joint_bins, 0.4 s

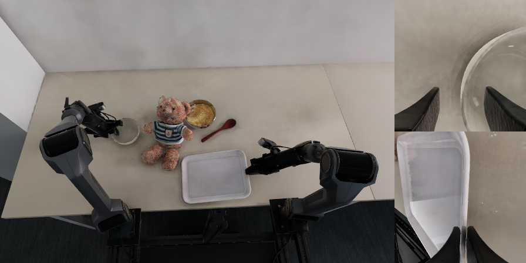R joints -8 91 -21 60 55 -62, 163 -171 67, -3 70 -72, 2 -72 -70, 5. L joints 20 114 -68 -18 49 28, 354 378 46, 11 -22 -97, 9 -97 23, 40. Camera -120 47 945, 46 -3 -89, -4 -100 1

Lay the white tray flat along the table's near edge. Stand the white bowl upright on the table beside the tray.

144 132 127 131 111 134 0 128 128 128 128 128 128 108
